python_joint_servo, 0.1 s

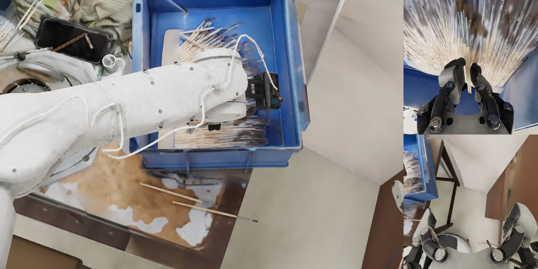R joints -68 -40 80 -134 -50 31 76, 455 -249 290, 79 11 -60, 14 -99 1, 120. L joints -2 -77 21 -59 14 -13 -61, 548 129 83, 22 9 -97, -89 -40 -24, 7. Camera 179 22 1008, 32 11 -94, 33 -95 0
right.servo_j([-1.180, -0.706, 1.398, -2.345, -0.869, 0.539, 1.325])
right.gripper.move(0.120)
left.servo_j([-0.042, -1.338, 0.364, -1.033, 0.249, -0.232, -1.068])
left.gripper.move(0.007)

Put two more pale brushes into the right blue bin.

left.servo_j([-0.027, -1.349, 0.370, -1.013, 0.256, -0.235, -1.056])
left.gripper.move(0.000)
